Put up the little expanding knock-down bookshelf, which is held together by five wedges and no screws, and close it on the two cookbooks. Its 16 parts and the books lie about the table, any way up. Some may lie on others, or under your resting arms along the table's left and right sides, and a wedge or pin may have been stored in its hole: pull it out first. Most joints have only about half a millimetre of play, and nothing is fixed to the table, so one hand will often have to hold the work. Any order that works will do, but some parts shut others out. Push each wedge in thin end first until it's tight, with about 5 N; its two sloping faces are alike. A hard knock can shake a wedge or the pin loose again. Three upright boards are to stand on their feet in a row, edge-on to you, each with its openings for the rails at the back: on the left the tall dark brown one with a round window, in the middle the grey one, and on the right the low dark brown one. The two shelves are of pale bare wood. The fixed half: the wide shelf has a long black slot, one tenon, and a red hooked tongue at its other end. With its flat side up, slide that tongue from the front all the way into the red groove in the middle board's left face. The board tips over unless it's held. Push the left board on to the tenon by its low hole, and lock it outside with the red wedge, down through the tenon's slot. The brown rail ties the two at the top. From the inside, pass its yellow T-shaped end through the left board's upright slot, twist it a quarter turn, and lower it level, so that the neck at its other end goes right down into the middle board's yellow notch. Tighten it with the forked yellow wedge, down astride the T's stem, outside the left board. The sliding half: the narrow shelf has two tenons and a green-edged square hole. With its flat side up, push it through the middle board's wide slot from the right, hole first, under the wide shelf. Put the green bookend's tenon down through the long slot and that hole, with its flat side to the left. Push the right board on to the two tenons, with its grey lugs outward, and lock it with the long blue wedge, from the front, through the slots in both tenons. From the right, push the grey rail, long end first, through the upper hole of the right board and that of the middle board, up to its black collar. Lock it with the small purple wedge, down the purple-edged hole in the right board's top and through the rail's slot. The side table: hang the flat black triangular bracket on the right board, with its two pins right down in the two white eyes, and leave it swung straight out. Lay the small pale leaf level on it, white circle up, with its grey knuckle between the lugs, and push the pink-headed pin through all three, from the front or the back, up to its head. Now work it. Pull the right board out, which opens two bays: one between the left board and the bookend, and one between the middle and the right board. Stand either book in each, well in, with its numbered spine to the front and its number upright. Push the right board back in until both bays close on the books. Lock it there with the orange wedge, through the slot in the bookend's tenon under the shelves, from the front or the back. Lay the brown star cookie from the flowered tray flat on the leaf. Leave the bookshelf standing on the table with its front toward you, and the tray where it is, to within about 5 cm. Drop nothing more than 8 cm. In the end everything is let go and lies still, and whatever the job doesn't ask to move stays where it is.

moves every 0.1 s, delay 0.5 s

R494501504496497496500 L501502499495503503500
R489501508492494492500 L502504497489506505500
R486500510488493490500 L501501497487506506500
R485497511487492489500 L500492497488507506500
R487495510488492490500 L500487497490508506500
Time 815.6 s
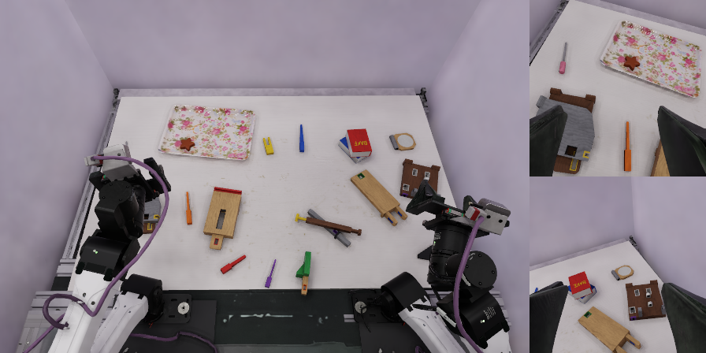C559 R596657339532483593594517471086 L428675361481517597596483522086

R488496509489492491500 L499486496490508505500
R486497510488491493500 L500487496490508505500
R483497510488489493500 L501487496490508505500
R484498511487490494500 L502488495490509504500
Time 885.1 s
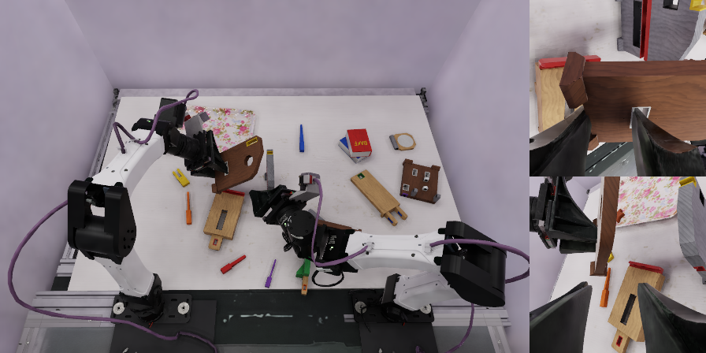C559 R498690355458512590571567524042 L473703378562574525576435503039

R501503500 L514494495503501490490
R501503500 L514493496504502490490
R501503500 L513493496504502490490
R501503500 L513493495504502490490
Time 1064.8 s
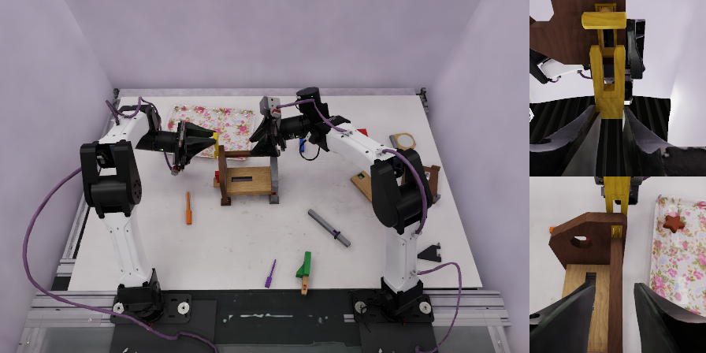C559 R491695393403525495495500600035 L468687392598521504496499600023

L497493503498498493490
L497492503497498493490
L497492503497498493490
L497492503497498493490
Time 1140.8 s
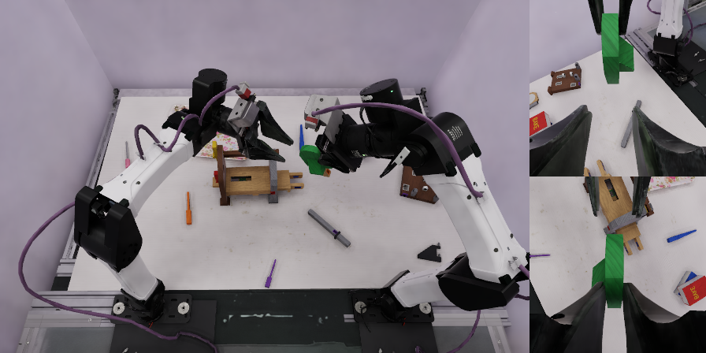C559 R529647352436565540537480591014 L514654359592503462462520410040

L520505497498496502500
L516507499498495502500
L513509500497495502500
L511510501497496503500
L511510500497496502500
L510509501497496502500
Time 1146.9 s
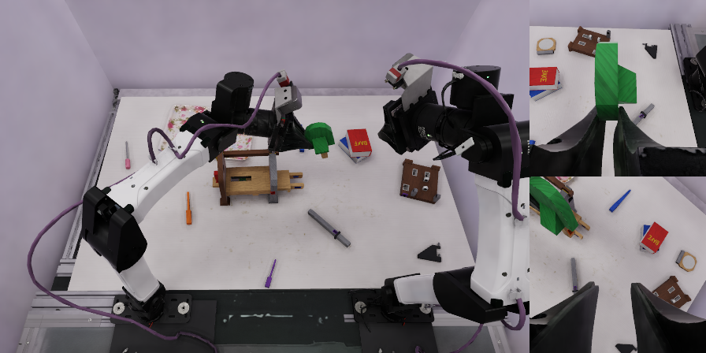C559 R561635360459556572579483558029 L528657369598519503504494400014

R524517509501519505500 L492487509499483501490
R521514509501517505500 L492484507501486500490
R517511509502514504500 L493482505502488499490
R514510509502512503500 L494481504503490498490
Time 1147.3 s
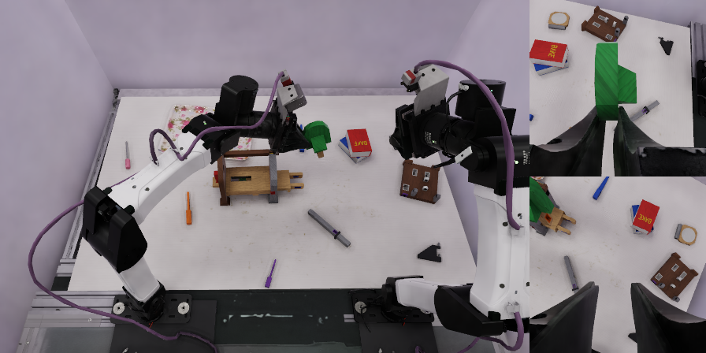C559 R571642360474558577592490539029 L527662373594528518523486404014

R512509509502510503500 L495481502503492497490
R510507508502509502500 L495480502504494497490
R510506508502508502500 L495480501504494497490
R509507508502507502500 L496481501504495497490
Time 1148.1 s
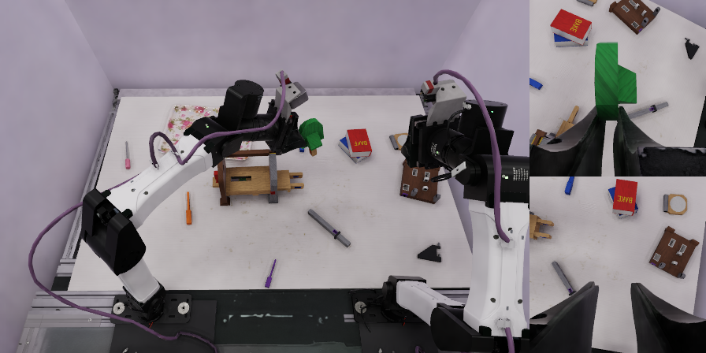C559 R579650360487559580598496518029 L524665376587536534543481411014

R504501508501503501500 L498479498505499496490
R503502507501503501500 L498480498505500496490
R503502507 L499481498505500496490
R503502506 L499482498505500496490
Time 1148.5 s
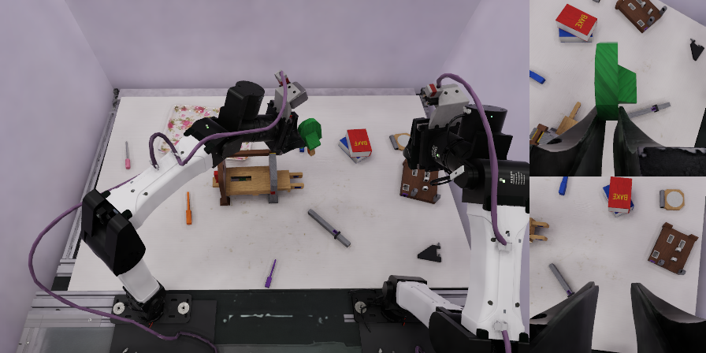C559 R581652360490558581599497514029 L524666377585538538547481414014

R502502504 L500485499504500496490
R502501503 L501491501503500497490
R501501502 L502498503
L502503503
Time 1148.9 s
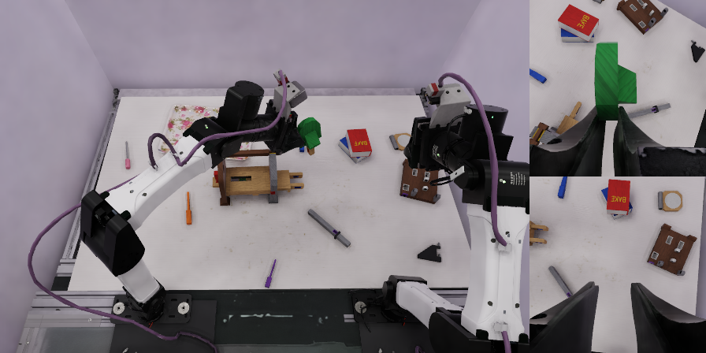C559 R581652361491558581599498513029 L523665376584537538547481414014

L501505502
L501506502
L501507501
L501507501
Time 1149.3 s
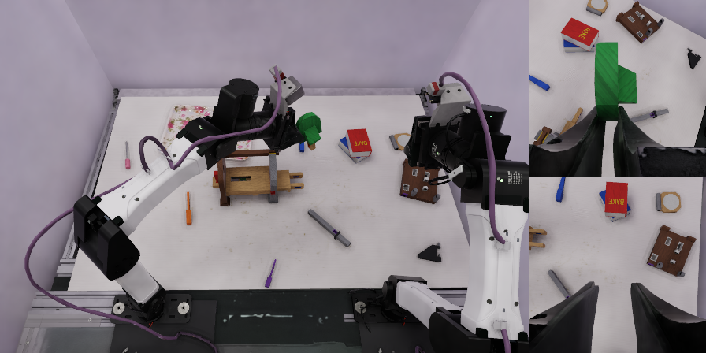C559 R582652362492557582599498511029 L523659376586532540547483413014

L501507501
L501505501
L501504501
L501504501
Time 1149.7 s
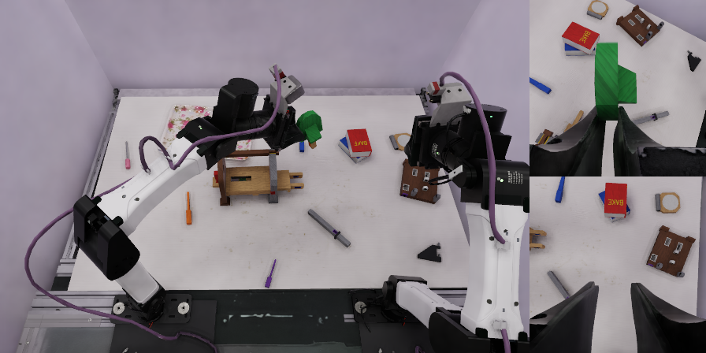C559 R582652362492557582599498511029 L523659376586531540547483413014

L501503501
L500502501
hold
hold
hold
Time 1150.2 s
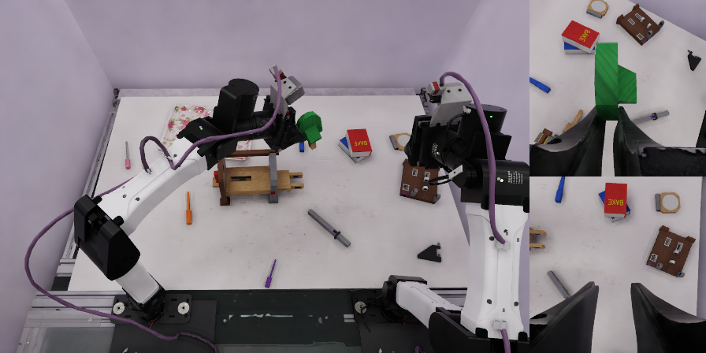C559 R582652362492557582599498511029 L523659376586532540547483413014

R505514497499503500500 L497502500499496501490
R511528494498507501500 L494504502497491502490
R511529495497507501500 L494505503497490502490
R509528494499507501500 L491506502496488503490
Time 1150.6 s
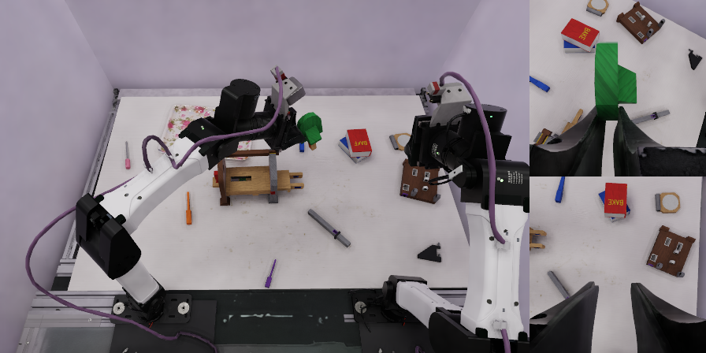C559 R582652362492557582599498511029 L524660376586532540547483413014

R506526498502505501500 L489507501496486504490
R505525499501504501500 L489505500496487503490
R504514500502503501500 L486504500496485503490
R502498504504502500500 L483503500497483503490
R501494505504501500500 L480501499497481503490
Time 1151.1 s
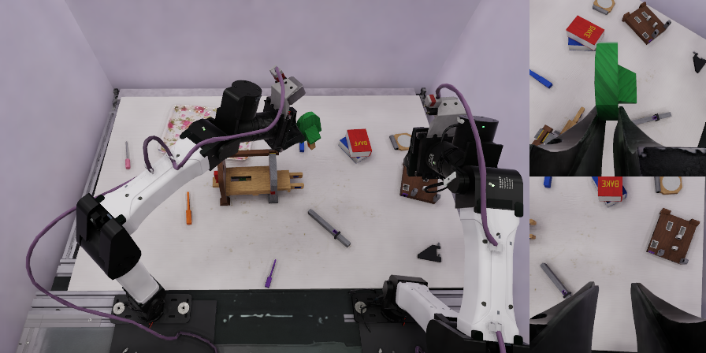C559 R584661360496561579600499506029 L523661377583534544552482416014

R501497503 L479499498498480502490
R500499503 L477497498498479501490
R500498502 L476497498499478501490
R500498502 L475498498499477501490
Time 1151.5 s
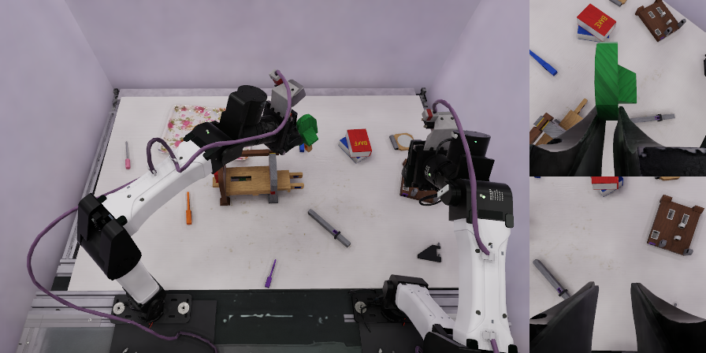C559 R585669358498562578600500503029 L522665378576539552562480424014

L474498498500477501490
L473499498501477501490
L471498498501477501490
L470499498502477501490
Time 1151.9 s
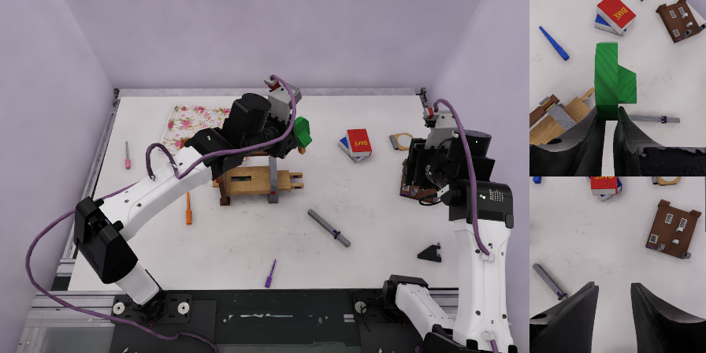C559 R586668359498561579600500503029 L519667378566543562574480435014

L470499498503477501490
L468501498503477501490
L467502499504477501490
L464506501504476502490
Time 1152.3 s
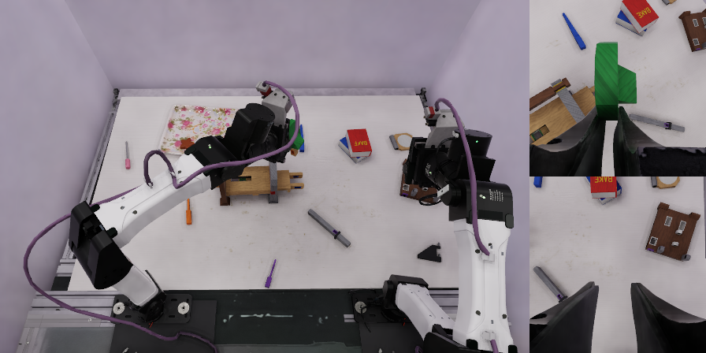C559 R586667359498560580600500502029 L515669377553545572584480450014

L462509503504476503490
L460515506504476505490
L458521508503477507490
L461520507502480507490
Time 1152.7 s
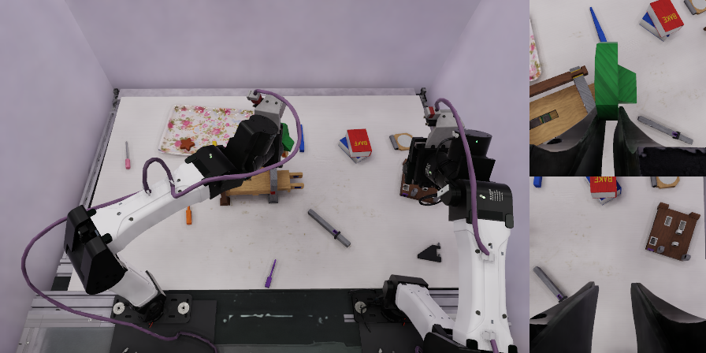C559 R586668359499560580600500502029 L509671376539545581592482466014

L462522509501483507490
L462524511500485508490
L465522512500487507490
L470523512500489506490
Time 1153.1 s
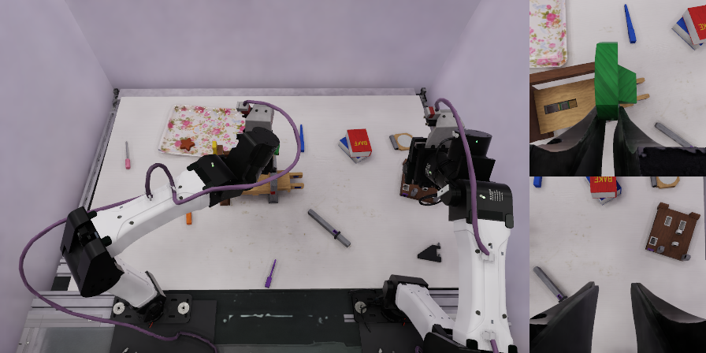C559 R586668359499560580600500502029 L501678376521545587598486484014

L478523511501491504490
L484527509501493504490
L486527507501494503490
L489521505502495503490
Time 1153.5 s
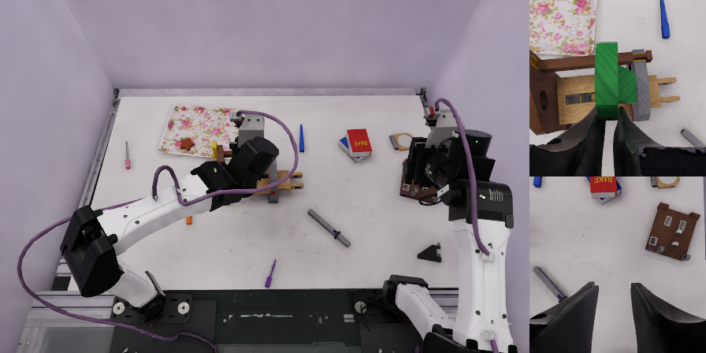C559 R586668359499560580600500502029 L493686377507548588600493496014

L490515505502495502490
L490510505503495501490
L490509505502495502490
L489509504502495502490
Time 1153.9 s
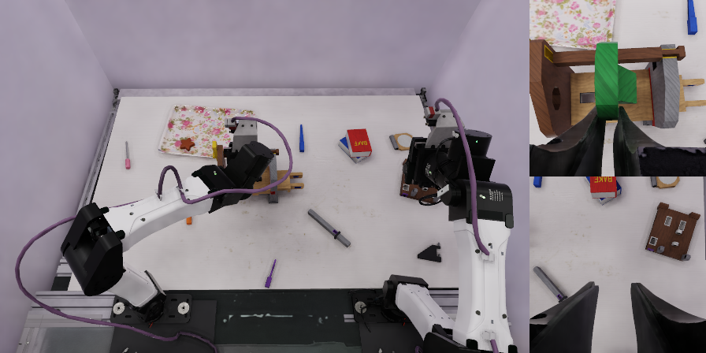C559 R586668359499560580600500502029 L489695379501550587600497501014

L489508504502495503490
L488509504502495503490
L488509503501495503490
L489506503501496503490
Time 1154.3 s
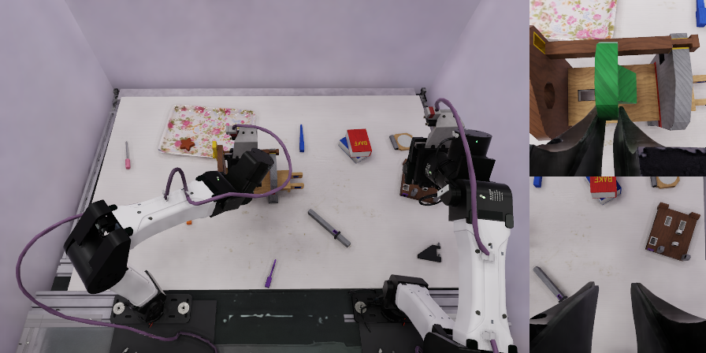C559 R586668359499560580600500502029 L489700379500550587600498501014

L489503504501496503490
L489501504502496502490
L489501504502496503490
L489501503501496503490
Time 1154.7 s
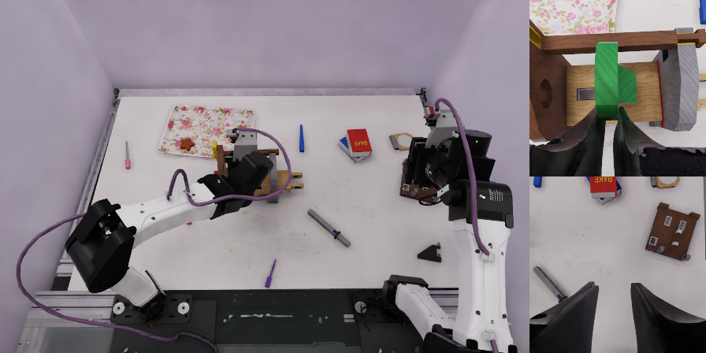C559 R586668359499560580600500502029 L488703379500550587600498501014

L489500503501496503490
L489500503501496503490
L491501502501497503490
L495501500
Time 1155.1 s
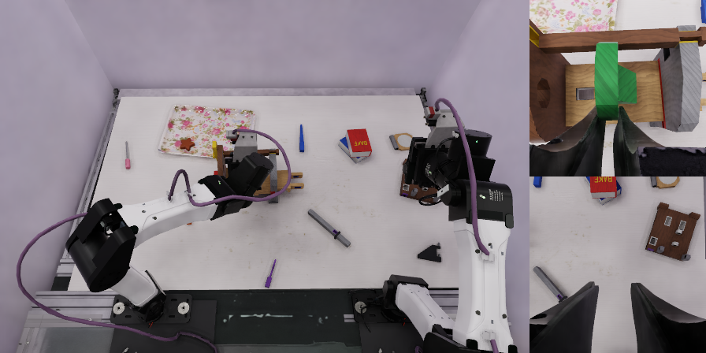C559 R586668359499560580600500502029 L488704379500550587600497501014

L497502499
hold
hold
hold
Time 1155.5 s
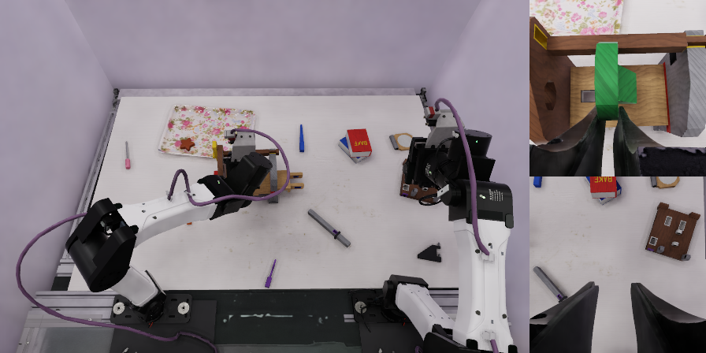C559 R586668359499560580600500502029 L487704380497549587600498504014

hold
hold
L500503499499500499490
L499506499
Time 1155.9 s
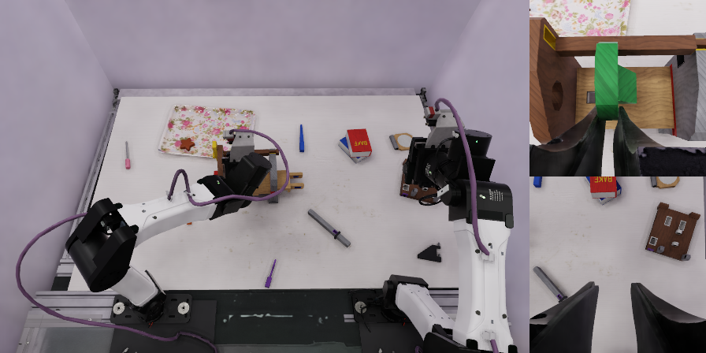C559 R586668359499560580600500502029 L485704380495549587600500506014

L499506499
L500504500
L502500501
L503498502
L503498502
L503498502
L503498502
L502499501
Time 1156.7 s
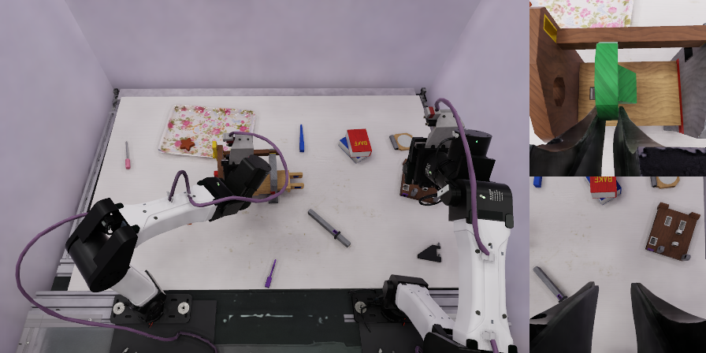C559 R586668359499560580600500502029 L484706379494550587600501506014

L502499501
L502500500
L502500500
hold
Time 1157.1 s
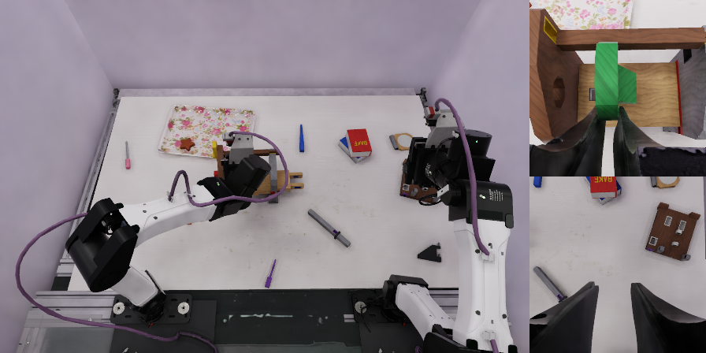C559 R586668359499560580600500502029 L484706379494549587600501506014

hold
hold
hold
L501500500
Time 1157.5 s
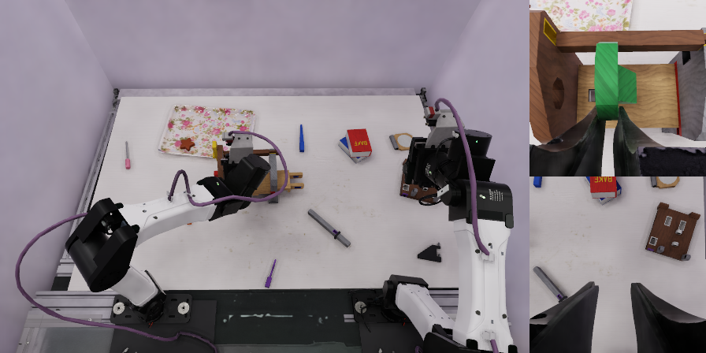C559 R586668359499560580600500502029 L485706380495549587600500506014

hold
L501501500
hold
L501502500
L501503500
L501505500
L500508499
L499509499
L498509498
L498508498
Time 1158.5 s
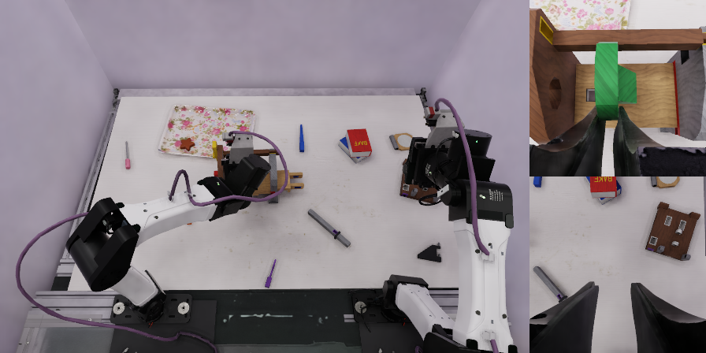C559 R586668359499560580600500502029 L485706380495549587600499506014

L498508497
L498508497
L498508497
L498508497
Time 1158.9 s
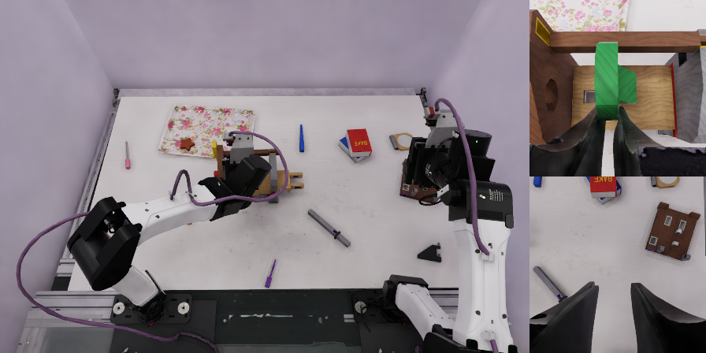C559 R586668359499560580600500502029 L486706380496549587600498506014

L498508497
L498508497
L498508496
L498508496
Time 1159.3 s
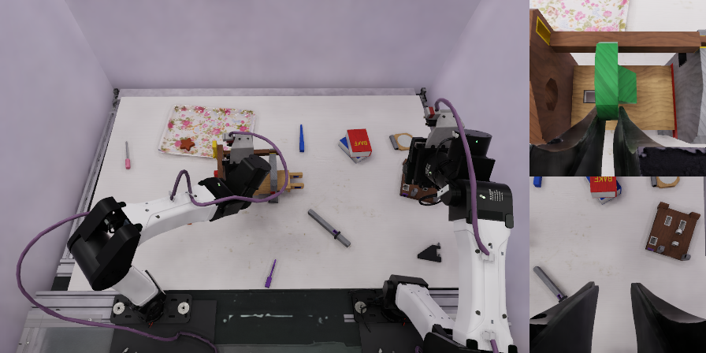C559 R586668359499560580600500502029 L486706381496548588600498506014

L498508496
L498508496
L498508496
L499505498498501502490
L500501499497502502490
L499499498498502502490
L498496498498502502490
L498497498498502502490
L498497498498502502490
L498497498498502502490
L498497498498502502490
L498497498498502502490
L498497498498502502490
L498495499
L499493499
L500492500
L501492500
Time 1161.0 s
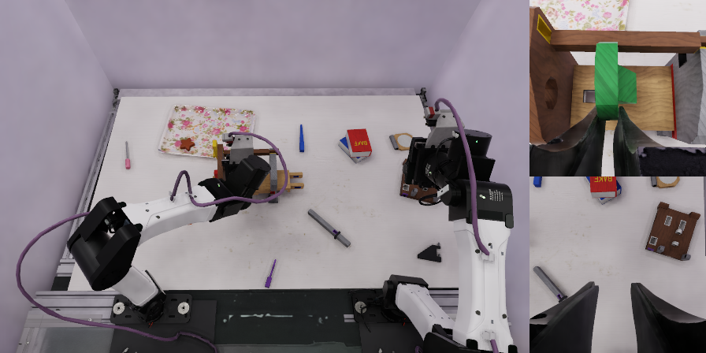C559 R586668359499560580600500502029 L486707381496548588600498506014

L501493500
L502495501
L502497501
L503497502
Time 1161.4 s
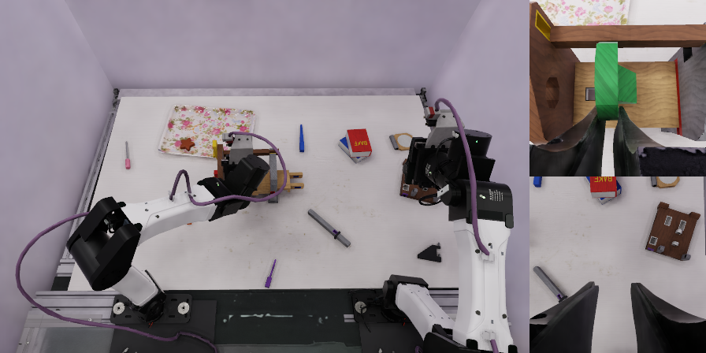C559 R586668359499560580600500502029 L485707380496550586600500505014

L503498502
L502498502
L502498502
L502498502
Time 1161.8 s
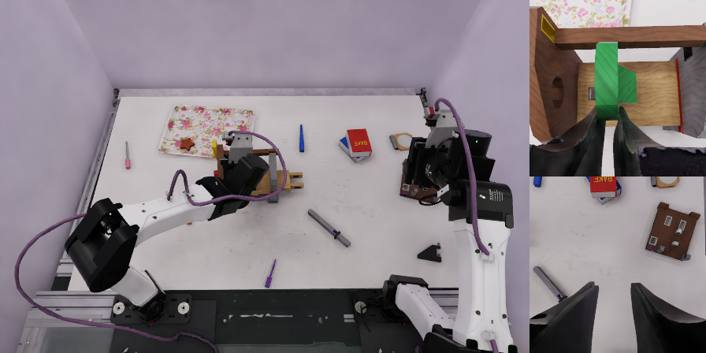C559 R586668359499560580600500502029 L484706380496550586600500504014

L501498502
L501499502
hold
hold
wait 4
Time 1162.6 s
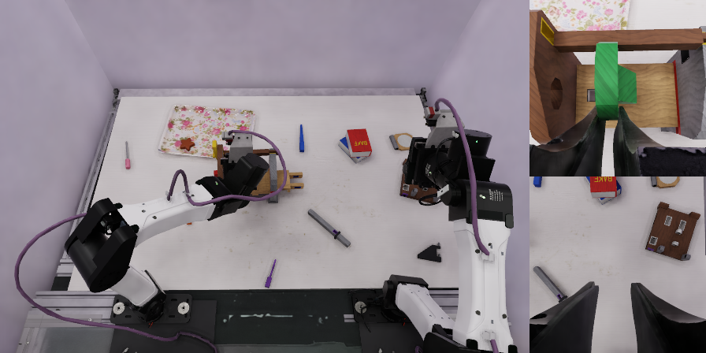C559 R586668359499560580600500502029 L485706380497550587600499504014

L500501499
L500502498
L500502498
L501503498
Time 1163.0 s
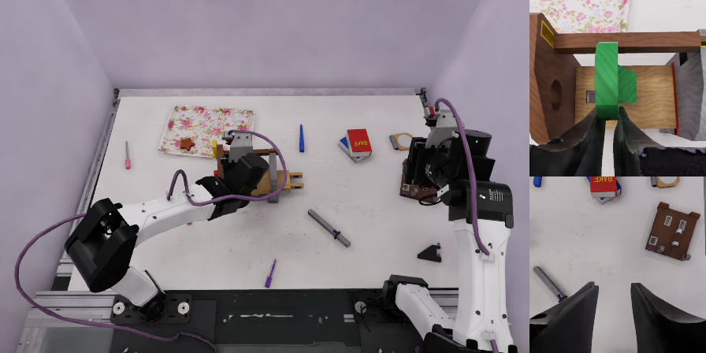C559 R586668359499560580600500502029 L485705380497549587600499504014

L501504498
L501505498
L501506498
L500507499
L501507499
L501508500
L500509499
L500510498
L499509497
L498510496
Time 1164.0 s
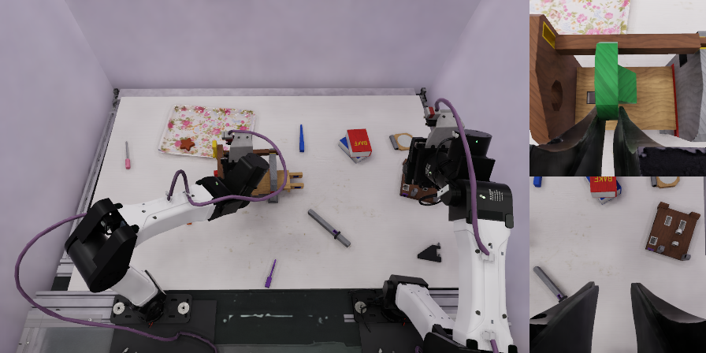C559 R586668359499560580600500502029 L485705381496548588600499505014

L498510496
L498510497
L499512497
L499514497
L499514497
L498514497
L498514497
L497513497
L497513497
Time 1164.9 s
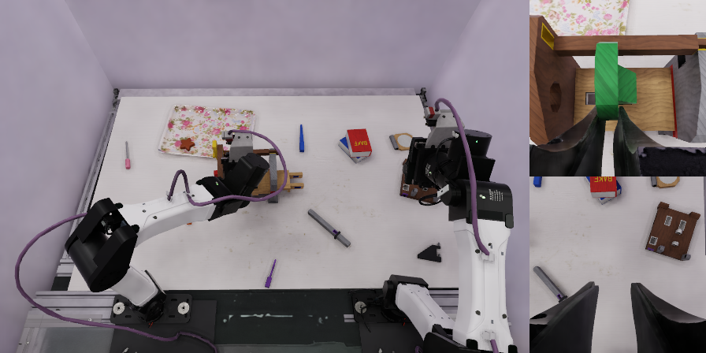C559 R586668359499560580600500502029 L485705381497548588600498505014

L497513497
L497512497
L498509497
L498509497
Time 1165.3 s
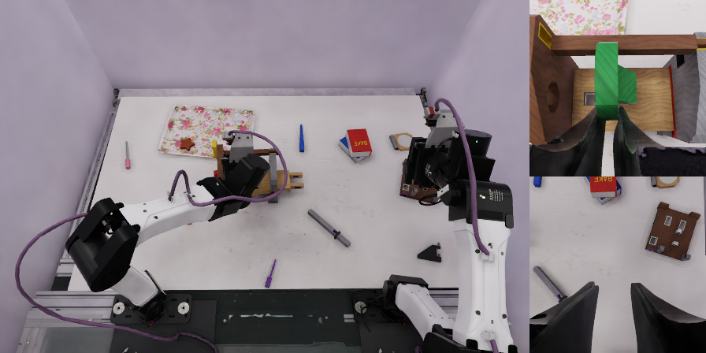C559 R586668359499560580600500502029 L485705381497548588600498505014

L498509496497500501490
L498508496497500501490
L499508496497501501490
L499508496497501502490
